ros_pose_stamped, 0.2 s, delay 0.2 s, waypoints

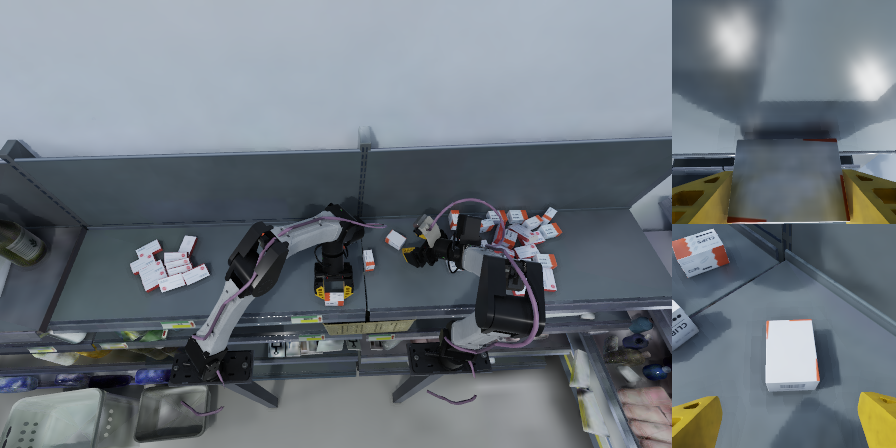R 315 -254 59, 54 63 -56, 76 -65 0, 70. L 173 -15 32, -56 0 -83, 0 -100 0, 52. Camera -178 -18 953, 54 -1 -84, -4 -100 -1
right_pose: {position: {x: 0.3146, y: -0.2536, z: 0.0587}, orientation: {x: -0.803, y: -0.369, z: -0.426, w: 0.195}}
right_gripper: {position: 0.0703}
left_pose: {position: {x: 0.1734, y: -0.0154, z: 0.0322}, orientation: {x: -0.957, y: 0.000, z: 0.291, w: 0.001}}
left_gripper: {position: 0.0518}

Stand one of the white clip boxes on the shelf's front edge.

right_pose: {position: {x: 0.3248, y: -0.2418, z: 0.0415}, orientation: {x: -0.802, y: -0.369, z: -0.428, w: 0.194}}
right_gripper: {position: 0.0699}
left_pose: {position: {x: 0.1730, y: -0.0151, z: 0.0325}, orientation: {x: -0.956, y: -0.001, z: 0.293, w: 0.002}}
left_gripper: {position: 0.0762}
